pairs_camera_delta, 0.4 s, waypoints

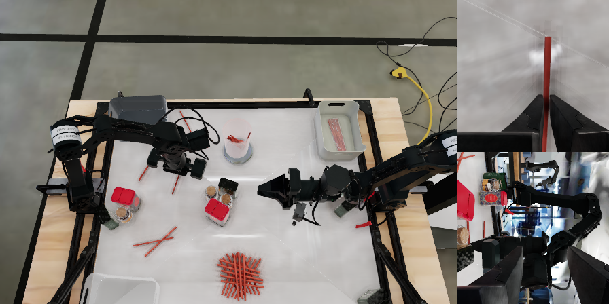R 89 101 896, -100 1 4, -4 -42 -91, 33. L -162 67 1113, -2 44 90, 97 24 -10, 4. Camera 1049, -1 -42 -91

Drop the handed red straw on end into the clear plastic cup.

R: position x=-73 y=-32 z=+16 rotation rx=-0.1 ry=+0.0 rz=-0.1 grip=+1 | L: position x=+41 y=-59 z=-139 rotation rx=-2.2 ry=+14.0 rz=-14.1 grip=-4
